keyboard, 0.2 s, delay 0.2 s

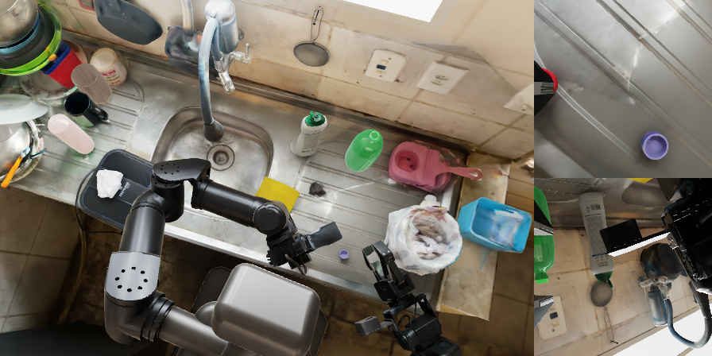R 251 987 93, -42 1 91, 19 -98 10, 52. L 90 1170 102, 21 97 8, 39 -1 -92, 0. Camera 1201, -1 96 26, 100 1 0

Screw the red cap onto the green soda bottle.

R> x1 L> f4
